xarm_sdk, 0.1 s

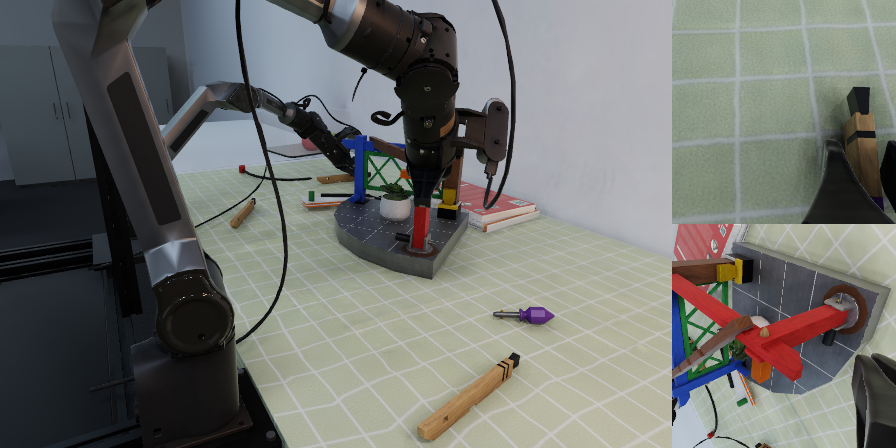R 342 -200 181, 48 52 -71, -49 -51 -71, 0. L 601 462 20, 71 -5 -70, -8 -100 0, 23. Camera -46 -676 337, 42 84 -34, 89 -45 0
right.set_servo_cartesian([341.9, -199.9, 181.0, -135.0, 0.4, -43.3])
right.set_gripper_position(0)
left.set_servo_cartesian([601.5, 461.9, 20.1, -179.9, -45.2, -4.6])
left.set_gripper_position(200)

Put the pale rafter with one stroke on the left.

right.set_servo_cartesian([342.1, -199.7, 181.3, -134.9, 0.4, -43.3])
left.set_gripper_position(0)
